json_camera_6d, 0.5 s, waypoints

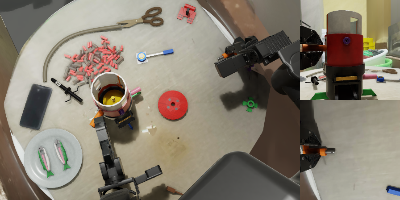R 265 -154 1043, -14 -6 99, -45 -89 -12, 18. L -139 61 872, -29 -93 23, -1 24 97, 16. Camera 1005, 0 -22 -98
{"right": {"position": [0.265, -0.154, 1.043], "rotation": [-0.884, 0.457, -0.099, -0.446, -0.887, -0.120], "gripper": 0.018}, "left": {"position": [-0.139, 0.061, 0.872], "rotation": [0.957, -0.280, 0.079, -0.010, 0.239, 0.971], "gripper": 0.016}}

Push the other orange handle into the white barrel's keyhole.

{"right": {"position": [0.263, -0.155, 1.031], "rotation": [-0.884, 0.458, -0.100, -0.446, -0.887, -0.120], "gripper": 0.000}, "left": {"position": [-0.139, 0.061, 0.872], "rotation": [0.957, -0.280, 0.078, -0.009, 0.240, 0.971], "gripper": 0.000}}
